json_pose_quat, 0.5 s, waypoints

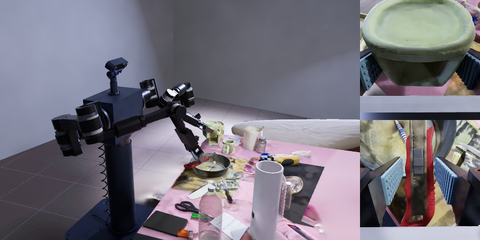R 545 -20 114, 29 39 -87, 83 -55 2, 39. L 493 317 145, 64 56 -53, 65 -76 -1, 68. Base. Camera 1031 -1467 880, -35 87 -34, 93 38 0
{"right": {"position": [0.545, -0.020, 0.114], "rotation": [0.108, -0.852, -0.460, -0.227], "gripper": 0.039}, "left": {"position": [0.493, 0.317, 0.145], "rotation": [0.172, -0.820, -0.304, -0.454], "gripper": 0.068}, "base": [0.000, 0.000, 0.000]}

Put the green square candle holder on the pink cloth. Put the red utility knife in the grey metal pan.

{"right": {"position": [0.563, 0.076, 0.125], "rotation": [0.132, -0.838, -0.455, -0.269], "gripper": 0.028}, "left": {"gripper": 0.058}, "base": [0.000, 0.000, 0.003]}
